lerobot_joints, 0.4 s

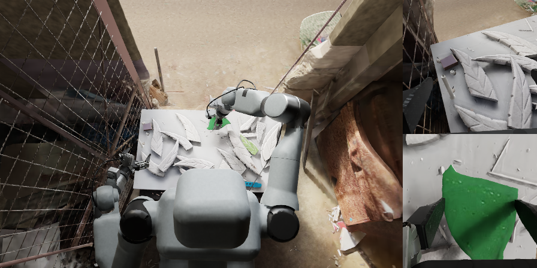R joints -141 -82 60 74 79 -15 -32, 504 -27 66, -1 20 -98, 100 2 -1, 77. L joints 119 -73 -70 -135 -25 28 35, 298 323 216, 78 -24 -58, -28 -96 2, 100. Camera 6 13 1389, 31 2 -95, 3 -100 -1
{"right_j1.pos": -140.9, "right_j2.pos": -81.7, "right_j3.pos": 60.2, "right_j4.pos": 73.9, "right_j5.pos": 79.0, "right_j6.pos": -14.7, "right_j7.pos": -31.8, "right_grip.pos": 76, "left_j1.pos": 118.6, "left_j2.pos": -72.6, "left_j3.pos": -70.4, "left_j4.pos": -135.2, "left_j5.pos": -24.6, "left_j6.pos": 28.2, "left_j7.pos": 35.1, "left_grip.pos": 100}

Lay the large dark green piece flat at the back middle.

{"right_j1.pos": -147.7, "right_j2.pos": -83.5, "right_j3.pos": 66.2, "right_j4.pos": 63.6, "right_j5.pos": 73.3, "right_j6.pos": -17.1, "right_j7.pos": -36.3, "right_grip.pos": 72, "left_j1.pos": 118.6, "left_j2.pos": -72.6, "left_j3.pos": -70.4, "left_j4.pos": -135.2, "left_j5.pos": -24.6, "left_j6.pos": 28.2, "left_j7.pos": 35.1, "left_grip.pos": 100}
